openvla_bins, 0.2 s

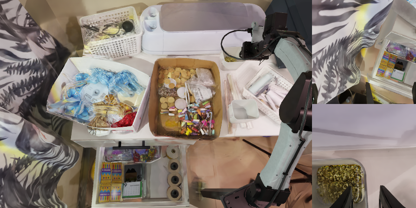R 377 -211 850, -9 -8 99, 100 1 9, 29. L -391 193 417, -18 -7 98, 92 -36 15, 98. Camera 776, 0 -39 -92

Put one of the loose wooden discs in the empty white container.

121 118 97 128 128 127 78 128 128 128 128 128 128 255
